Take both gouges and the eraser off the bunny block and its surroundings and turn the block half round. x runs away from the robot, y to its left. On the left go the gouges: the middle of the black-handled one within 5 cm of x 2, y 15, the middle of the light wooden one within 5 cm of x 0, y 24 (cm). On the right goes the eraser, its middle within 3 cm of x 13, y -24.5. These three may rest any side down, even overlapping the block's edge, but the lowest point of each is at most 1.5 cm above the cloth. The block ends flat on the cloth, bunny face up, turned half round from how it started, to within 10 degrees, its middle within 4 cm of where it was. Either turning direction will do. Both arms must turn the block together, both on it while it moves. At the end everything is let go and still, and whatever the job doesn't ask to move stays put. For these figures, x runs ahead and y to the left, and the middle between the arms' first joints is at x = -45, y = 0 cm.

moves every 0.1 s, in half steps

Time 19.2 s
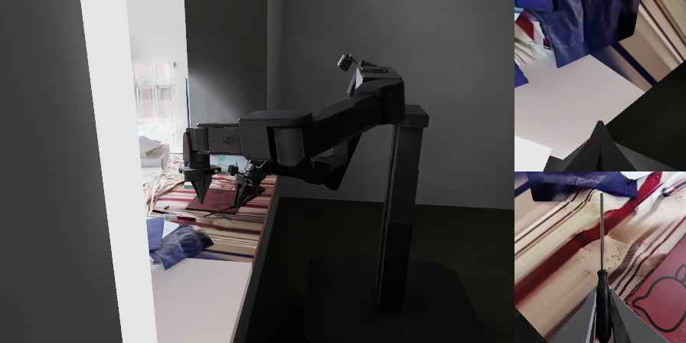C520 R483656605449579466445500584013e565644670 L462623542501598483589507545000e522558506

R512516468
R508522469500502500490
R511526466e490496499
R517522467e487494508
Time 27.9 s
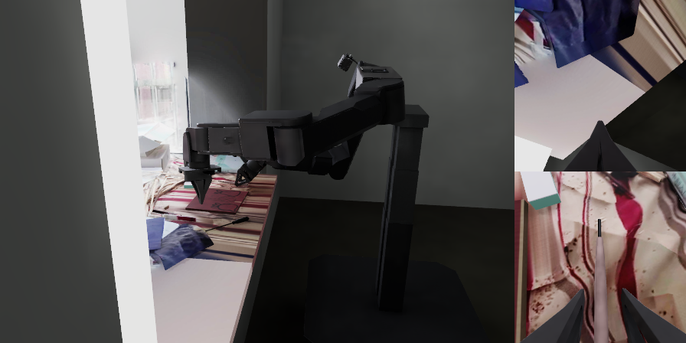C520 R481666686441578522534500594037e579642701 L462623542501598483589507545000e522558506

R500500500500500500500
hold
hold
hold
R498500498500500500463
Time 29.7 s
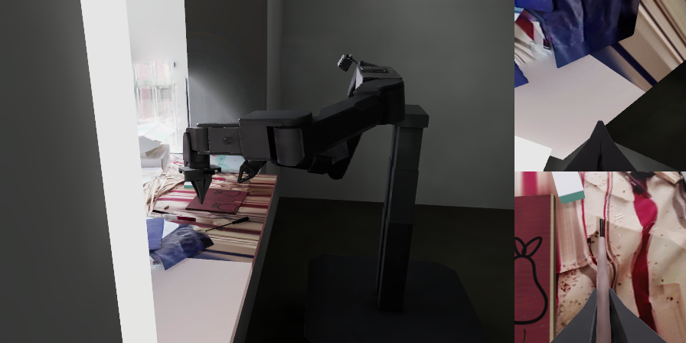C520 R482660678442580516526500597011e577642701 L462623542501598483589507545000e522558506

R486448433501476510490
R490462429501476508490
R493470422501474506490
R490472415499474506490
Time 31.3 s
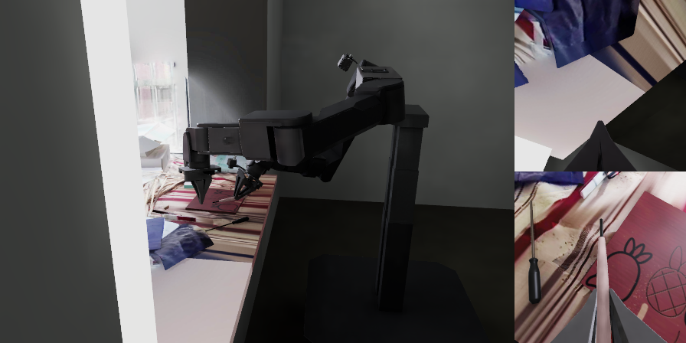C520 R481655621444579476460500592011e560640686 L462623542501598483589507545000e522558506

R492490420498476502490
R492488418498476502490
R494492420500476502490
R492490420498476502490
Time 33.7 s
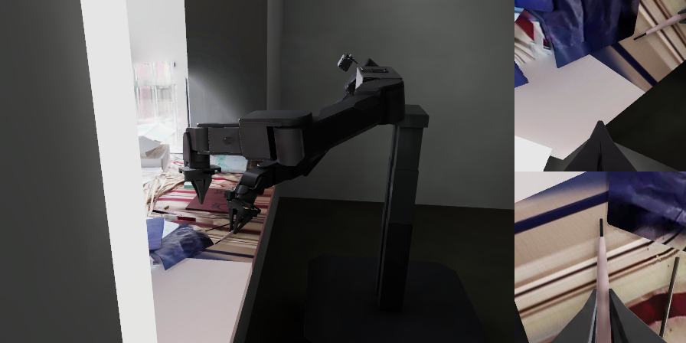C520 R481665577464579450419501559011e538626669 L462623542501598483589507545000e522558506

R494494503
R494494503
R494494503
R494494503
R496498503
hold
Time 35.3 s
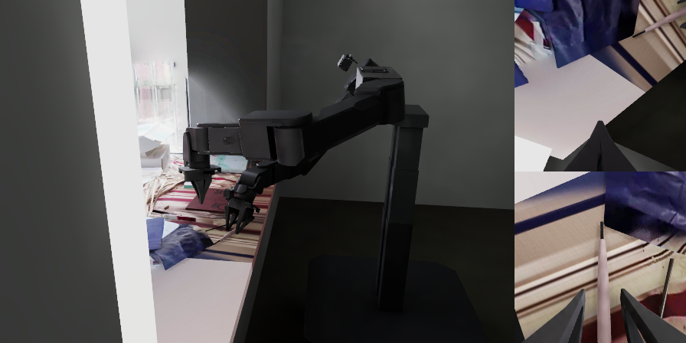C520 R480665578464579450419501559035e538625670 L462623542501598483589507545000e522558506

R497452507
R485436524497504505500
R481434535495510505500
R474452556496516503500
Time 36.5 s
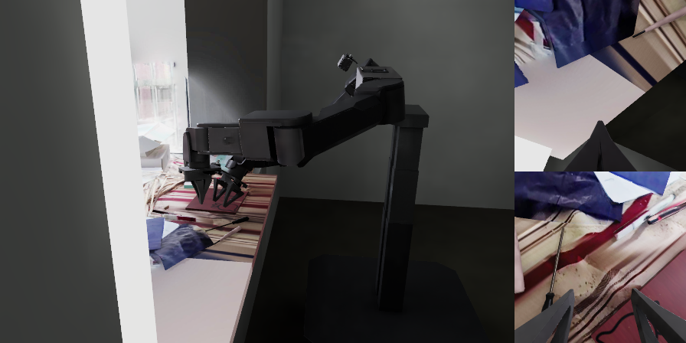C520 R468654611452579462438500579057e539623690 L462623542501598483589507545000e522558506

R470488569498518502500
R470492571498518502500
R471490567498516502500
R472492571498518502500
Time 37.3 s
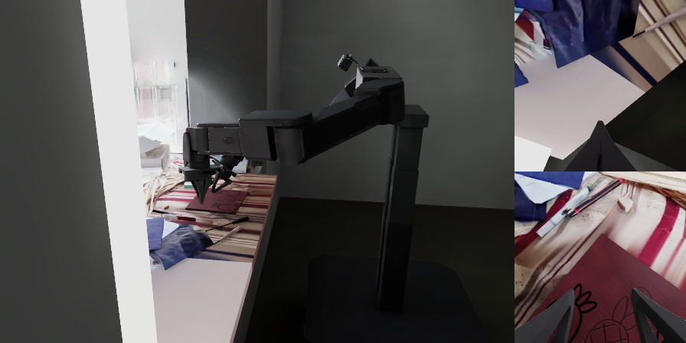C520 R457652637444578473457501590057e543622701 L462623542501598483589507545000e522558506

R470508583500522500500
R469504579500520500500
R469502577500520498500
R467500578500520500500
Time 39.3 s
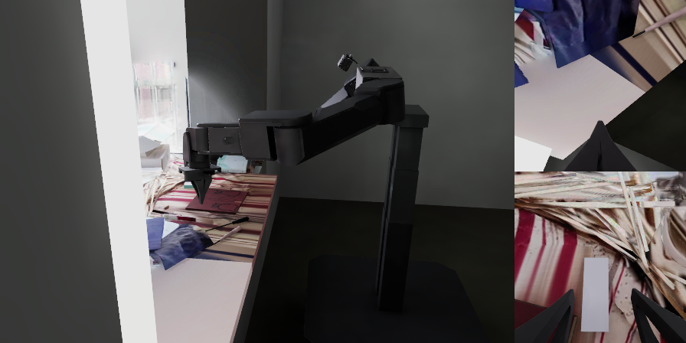C520 R439655681437578498497500600057e542617709 L462623542501598483589507545000e522558506

R504530487500504498500
R507532493
R509528493
R511526492
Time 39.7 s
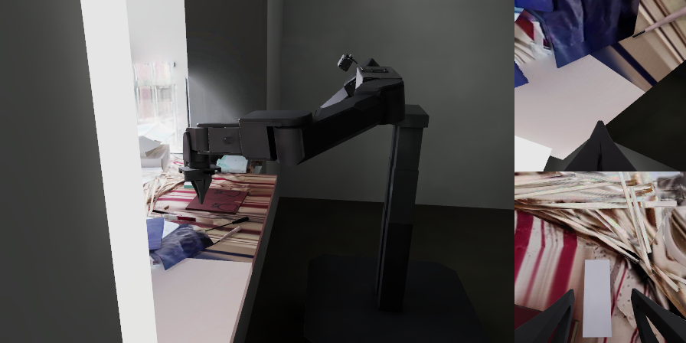C520 R438656680436577499498500600057e542618708 L462623542501598483589507545000e522558506

R511524492
R511524492
R511524492
R509520493
R504510497
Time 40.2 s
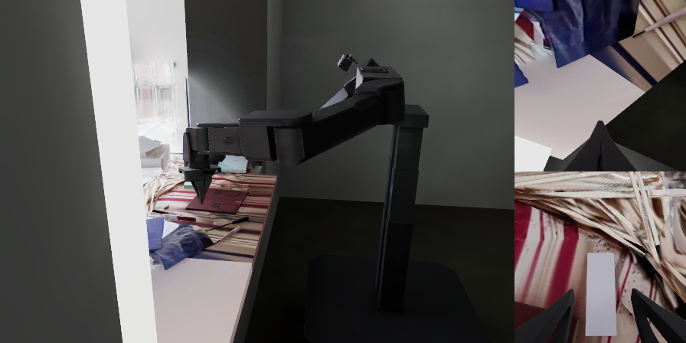C520 R440659679438578499498500600057e543619707 L462623542501598483589507545000e522558506

hold
hold
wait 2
R498506498
R496510499500502500500
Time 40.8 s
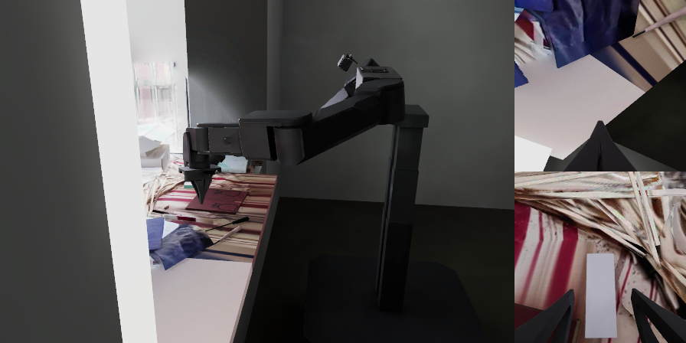C520 R439660679438578499499500600057e543619706 L462623542501598483589507545000e522558506

R498512500
R498512500
R500514502
R500514500
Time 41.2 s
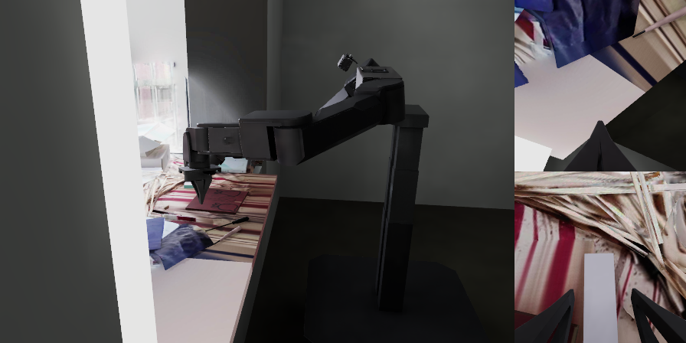C520 R439662680437578500500500600057e542619705 L462623542501598483589507545000e522558506

R502514498
R502516498
R502514500
R506516499
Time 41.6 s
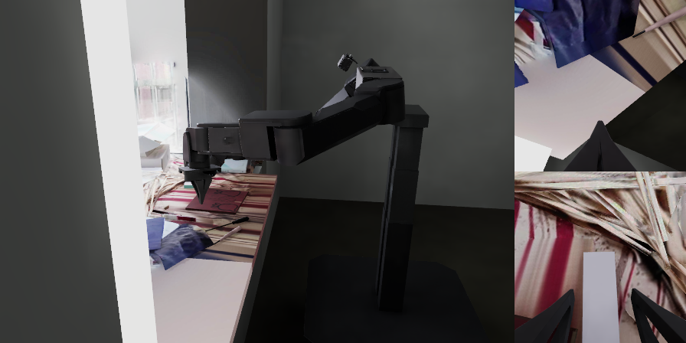C520 R439664680437578500500500600057e542620705 L462623542501598483589507545000e522558506

R506514499
R506514497
R506516497
R506516497
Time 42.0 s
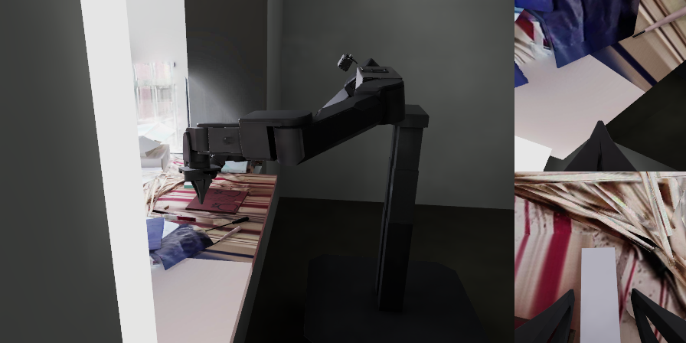C520 R439666680437578500500500600057e543620704 L462623542501598483589507545000e522558506

R506516497
R500500500500500500500
hold
hold
hold
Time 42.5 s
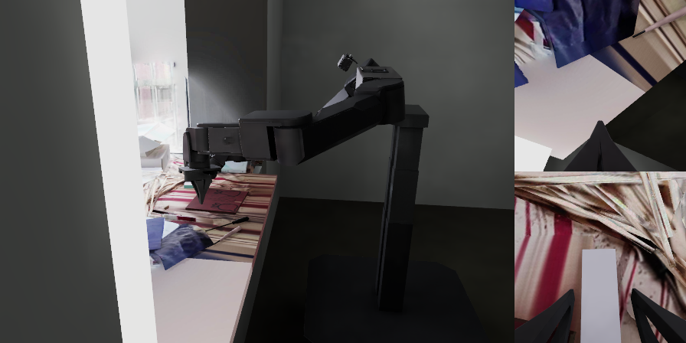C520 R439666680437577500500500600057e543620704 L462623542501598483589507545000e522558506

R500498498500500500466
R498498500500500500466
R498498498500498502479
R498498500500500500491
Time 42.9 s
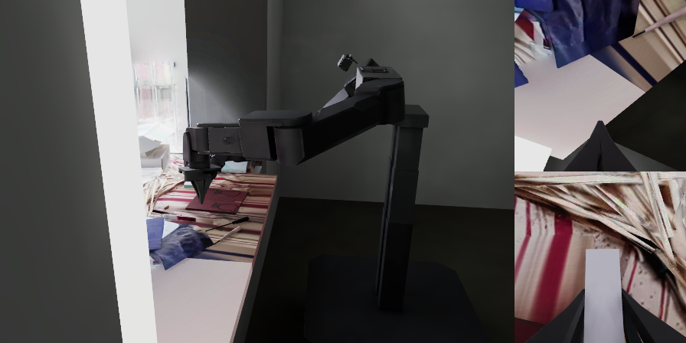C520 R439666680437577500500500600033e543620704 L462623542501598483589507545000e522558506

R500500500500500500491
R498498500500500502491
hold
R505476503
R507454507
R521444519
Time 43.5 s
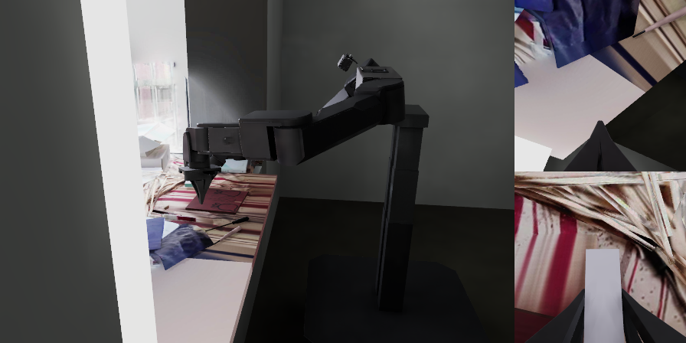C520 R440663679438578499499501600033e544620706 L462623542501598483589507545000e522558506

R532446542501496504490
R547466558
R549480560
R551488547498496502490
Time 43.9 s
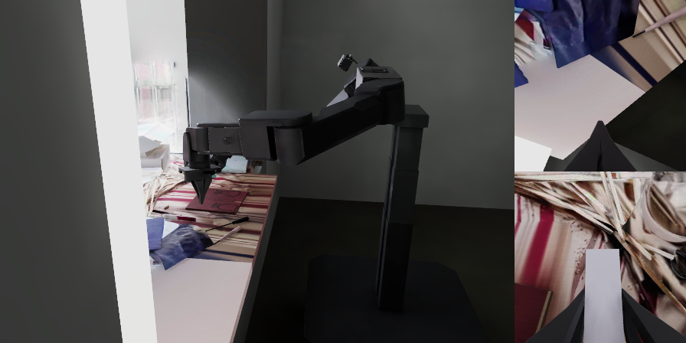C520 R449659690438579500499499600033e552621715 L462623542501598483589507545000e522558506

R550490541
R531488530
R526494525498498502490
R523498519
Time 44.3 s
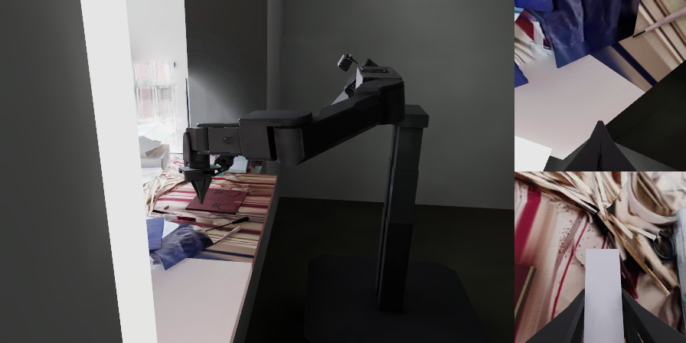C520 R455659695439579498497500600033e559621721 L462623542501598483589507545000e522558506

R528502524498498500490
R522502527
R508500515
R502502502
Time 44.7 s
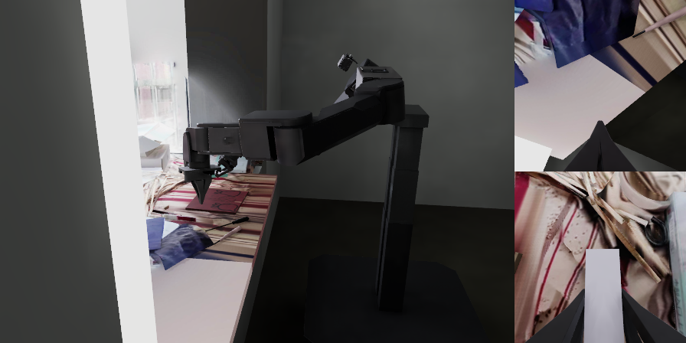C520 R458661698439579498497500600033e562622723 L462623542501598483589507545000e522558506

R504510499
R504516499
R502514502
R503518506
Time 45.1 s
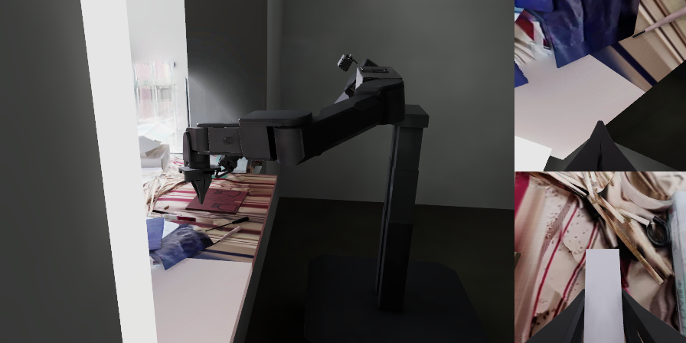C520 R458663699438579498497500600033e563622723 L462623542501598483589507545000e522558506

R505518503
R506514499
R505508495
R503504495
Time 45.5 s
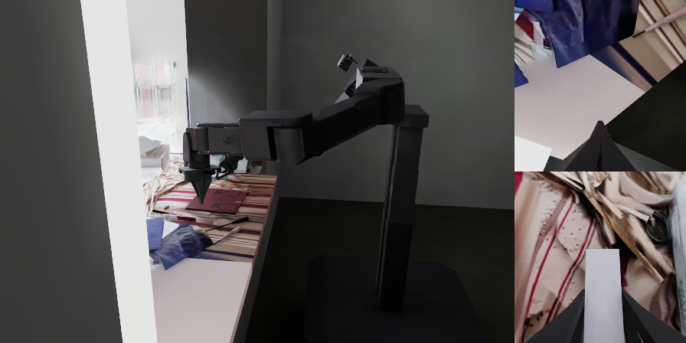C520 R459664699438579498497500600033e563622723 L462623542501598483589507545000e522558506

R501504496
R501504496
R501504496
R501504496
R501504496
R502502498
hold
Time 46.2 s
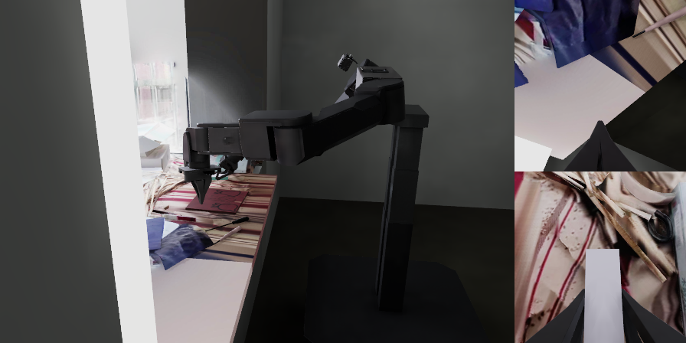C520 R459665699439579498497500600033e563622723 L462623542501598483589507545000e522558506

hold
hold
R500500500500498500526
R500500500500498500526
R501500504502500500518
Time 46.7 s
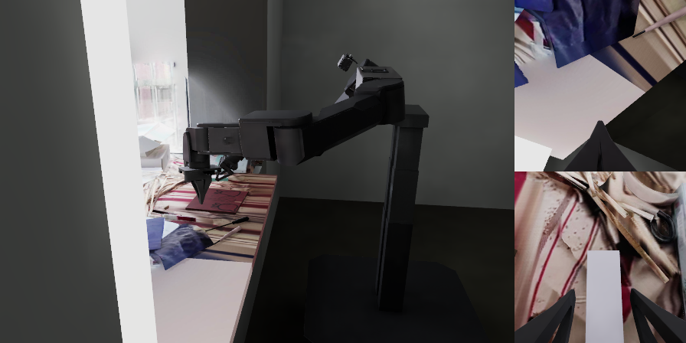C520 R459665698438579497496501600056e563622723 L462623542501598483589507545000e522558506

R501500504
hold
R499498504
R501498504
R500486500 L501508518500516502500
R500476498 L500516538501530504500
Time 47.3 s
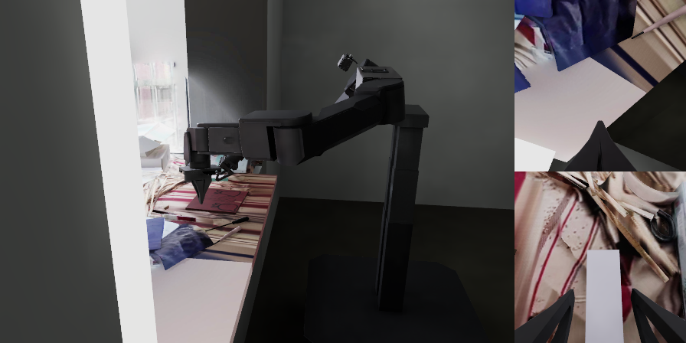C520 R459665698439579497496501600057e563622723 L462624544498599483592508539000e521558506

R497466492 L499524551501538504500
R495454491 L502528558502542502500e472486532
R498454484499498504500 L506532556502540500500e472482532
R501456478498500502500 L501524546497540505500
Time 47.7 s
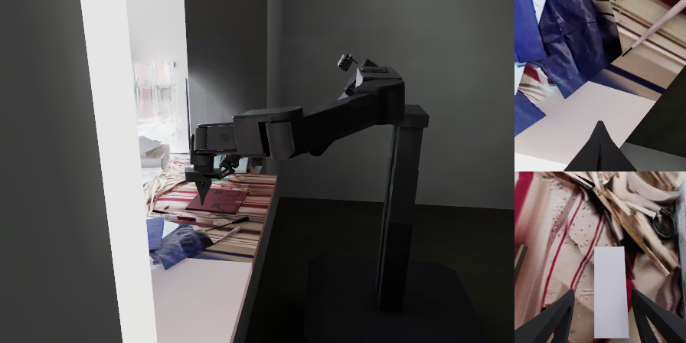C520 R461662696441581497497502600057e563622723 L461629554491599486599510512000e517556511

R500456474498500502500 L498518553503540506500
R497456466497498505500 L504522556502540502500
R499460464496500503500 L504526556502540502500
R498466458 L504530558504540501500
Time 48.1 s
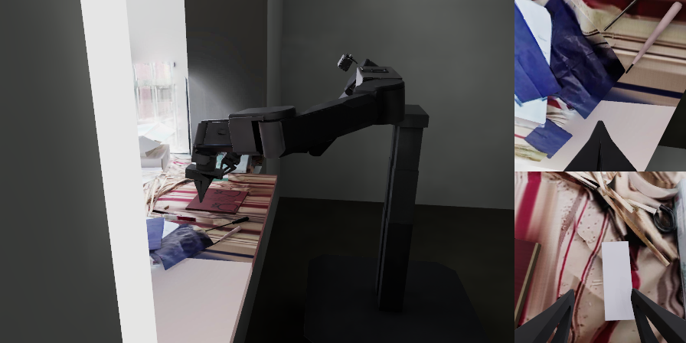C520 R463658693443582497500503600057e563623723 L459632564484598492597515483000e513558516

R497468450494498503500 L506532556504538501500
R501470451 L506530556505538503500
R501474451496500503540 L506530558504540501500
R503478451496500501540 L509530561504540501500
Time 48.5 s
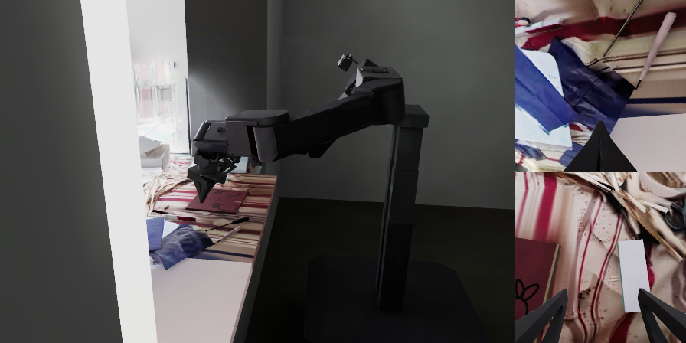C520 R464656689444583497503506600071e561624720 L459636572479598498590518459000e510561520

R502480447494498501529 L507528564504540501500
R503482449496498501509 L511528561506540501500
R505484451496498501500 L511528561506540501500
R505486449496498501500 L513530561504540501500
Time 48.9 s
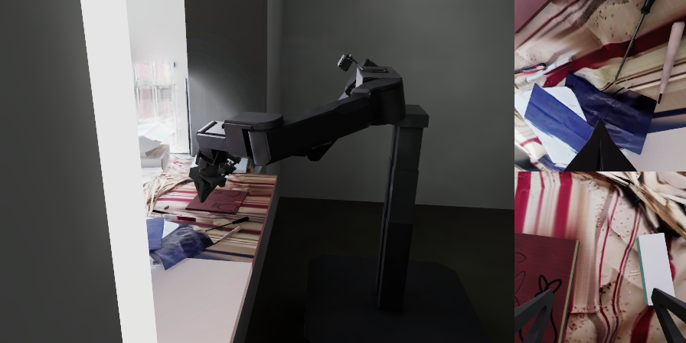C520 R465655681447584495505510599099e559626716 L457640584476597507571523434000e507565526

R505486451496498501500 L513530563504540501500
R507488449496498499500 L517532560504542499500
R509490450496498499500 L516534552500540500500
R509490448494498501500 L511528551501540504500
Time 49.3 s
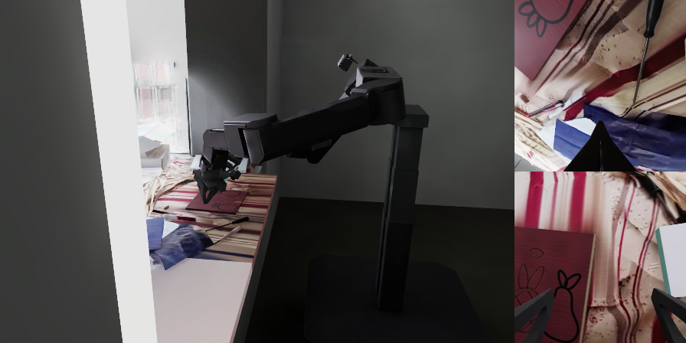C520 R466654674449586493508513599099e558628712 L459647595478596517550526417000e504565533

R509492450496498501500 L504518556503542506500
R513496450496498499500 L506520552501542504500
R513500450495498497500 L505526550499540504500
R513502452495498497500e488500488 L505528548501538504500
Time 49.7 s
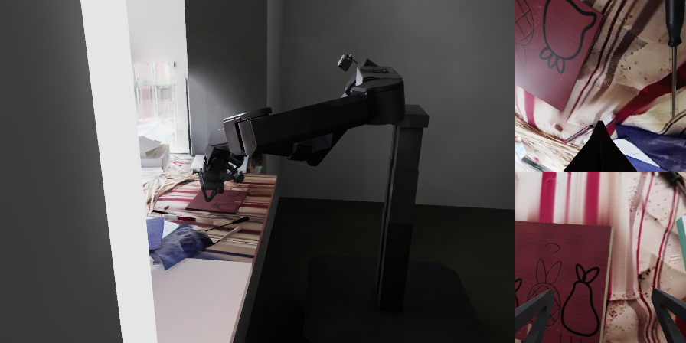C520 R468655667451587492510515598099e556629708 L460650607482595526521530407000e501563541

R513502452496498499500e488498488 L502528544501538504500
R511498452496498499500 L495528537499536506500
R503490465 L493516519499520504500
R498494472496496503500 L496518517498518502500
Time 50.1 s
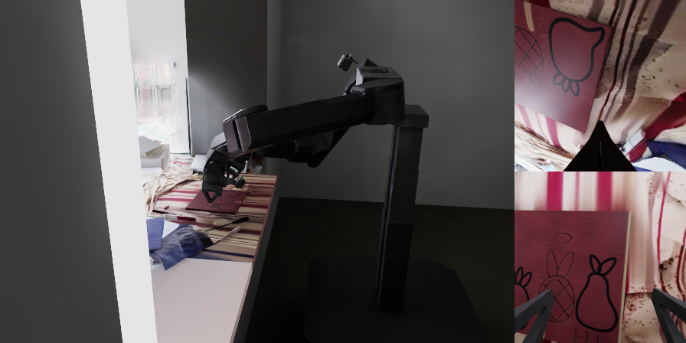C520 R470657662454588490512517598099e555629706 L460655614486594531499531405000e498564548

R498502486496498503500 L495520519501522504500
R501508490e495494505 L497524521499522504500e495518523
R504508487496498499500e493492507 L500518512498514502500e498516512
R503508492502496498500 L504526501500508498500
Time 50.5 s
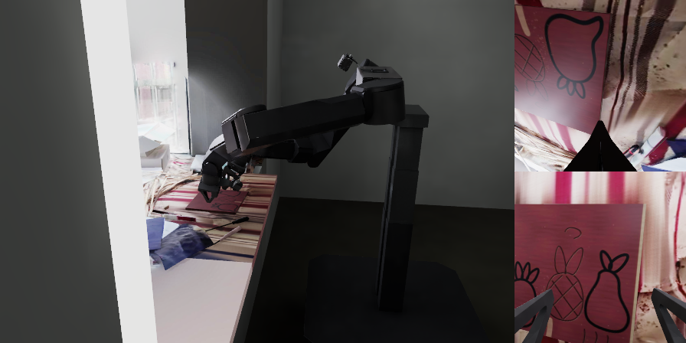C520 R471658658454588487510520597099e555629706 L458656618487593533486532406000e498565551

R499504504 L508530501502510498500
R499508504500502498500 L506532499500510500500
R498508502 L509534495498512498500
R498508500 L510534497498512498500
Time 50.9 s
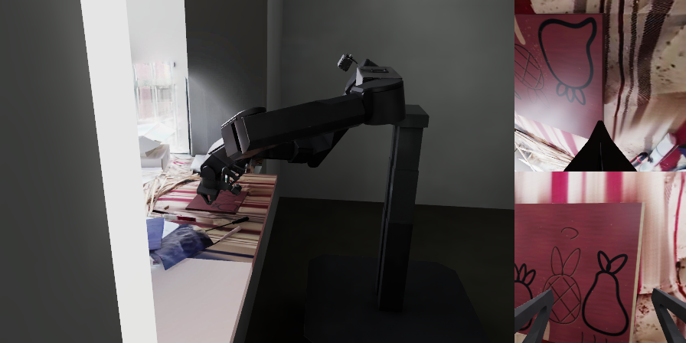C520 R470660659454588487511520597099e555629706 L458658619489593536478533408000e498566552

R498506500 L507532495498510500500
R500506500e493492507 L509530495498508498500
R500504500e493492507 L509526495
L508520497
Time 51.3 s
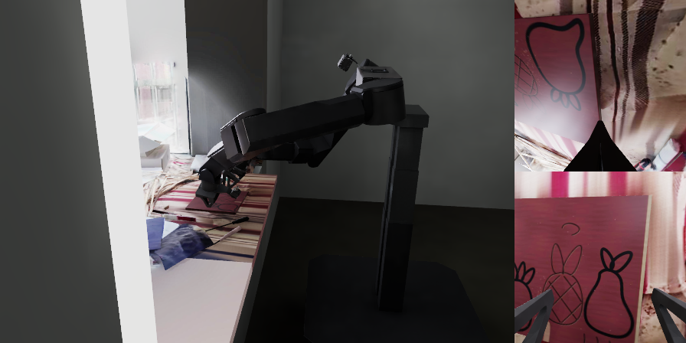C520 R471661658455588486511521597099e555629706 L458661618490593536474533409000e498568552

R497498507 L508516499
R497498507 L510516499
R497498507 L510516499e501516496
R497498507 L510516499e501516496
R496496503 L508510503
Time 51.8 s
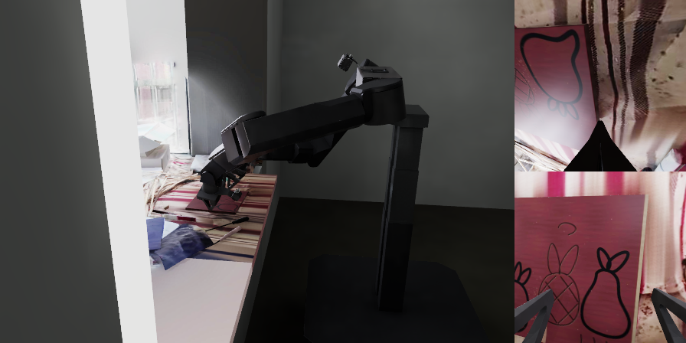C520 R471662658455588487511520597099e555629706 L459663618491593536473532409000e498569552

R496496501
R498496500 L496496501
R498496500 L498496500
hold
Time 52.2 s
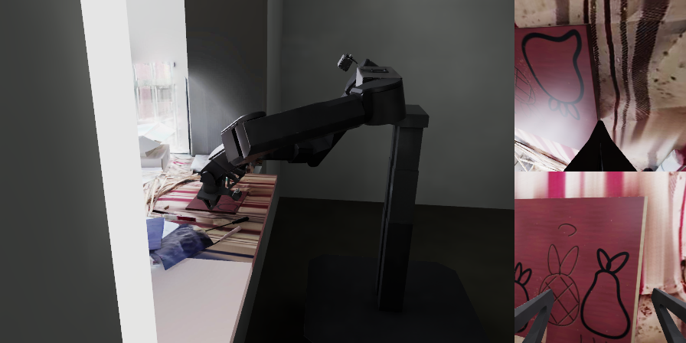C520 R471661659455588487511520597099e555629706 L459663619491593536473533409000e498569552

hold
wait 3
R497506496500500498500 L495506497
R491514495 L492516497
R491522493 L491524495
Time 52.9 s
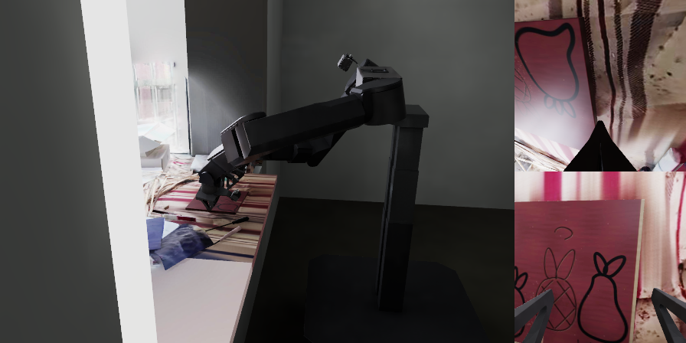C520 R470663660455588488512519597099e554629706 L458664617491593536474532409000e498570552

R495524495 L498528500
R498520488 L503522510
R500518484 L504518512
R501516482 L504514512
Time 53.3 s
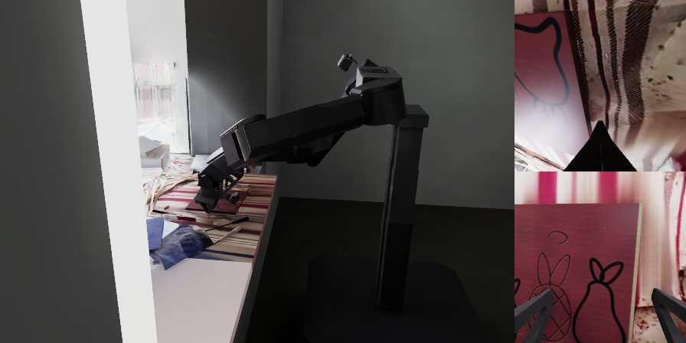C520 R469664660454588489512519598099e554629706 L457666617491593536475532409000e498572553

R505510479 L508518515
R509508478 L511516519
R506508475 L513516520
R502510473 L515516522
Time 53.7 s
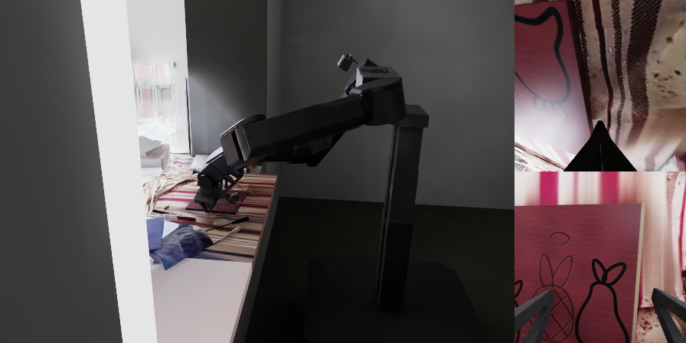C520 R468664659454588489513519597099e554629705 L456666618490593535475532409000e498572554

R502512469 L517514522
R502512471 L520510523
R504512469496498499500 L521516531502504498500e500520516
R506510471 L516516530
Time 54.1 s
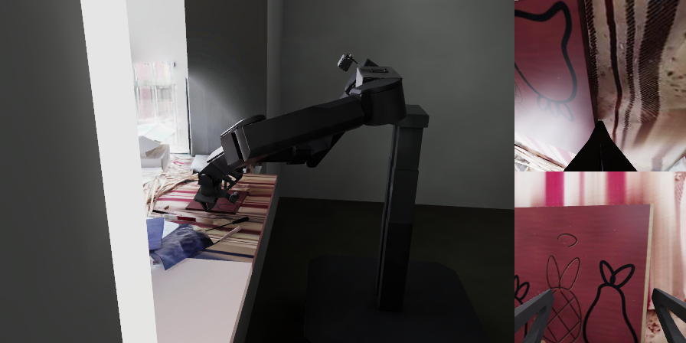C520 R468664658454588488513520597100e553629704 L456666620489593536474532409000e498573555

R508510471 L518512526
R504510471 L520514525503504495500
R504512469 L522514529503504495500
R506514469495496497500 L522514527
